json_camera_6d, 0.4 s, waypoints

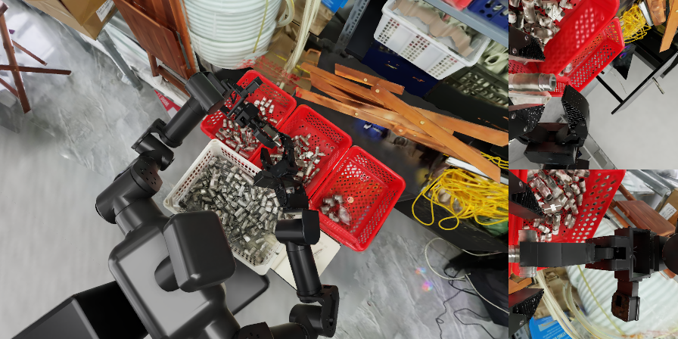R 60 -105 1092, -26 -82 51, 59 -55 -59, 58. L 75 -97 1098, 74 66 12, -33 51 -80, 22. Camera 1254, 0 -20 -98
{"right": {"position": [0.060, -0.105, 1.092], "rotation": [-0.764, -0.153, -0.627, 0.592, -0.553, -0.586], "gripper": 0.058}, "left": {"position": [0.075, -0.097, 1.098], "rotation": [0.589, -0.550, -0.592, -0.326, 0.508, -0.797], "gripper": 0.022}}

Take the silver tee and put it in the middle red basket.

{"right": {"position": [0.060, -0.104, 1.092], "rotation": [-0.764, -0.153, -0.627, 0.592, -0.552, -0.587], "gripper": 0.023}, "left": {"position": [0.075, -0.097, 1.099], "rotation": [0.590, -0.550, -0.591, -0.325, 0.509, -0.797], "gripper": 0.000}}
